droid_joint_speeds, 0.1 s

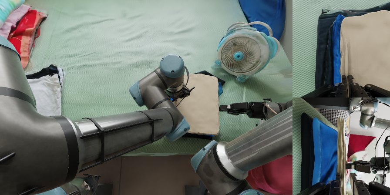R joints 32 -57 116 -69 -52 -91, 380 -338 111, 10 99 -13, -12 14 98, 22. L joints 33 -70 115 -147 -90 128, 429 -123 110, 12 -18 -98, -10 -98 17, 5. Camera 79 0 814, 45 2 -89, 2 -100 -1

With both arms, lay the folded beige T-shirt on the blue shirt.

[-0.09, -0.24, -0.19, 0.45, -0.09, -0.02, 0.74, -0.07, 0.03, -0.06, 0.14, 0.13, -0.09, 0.98]
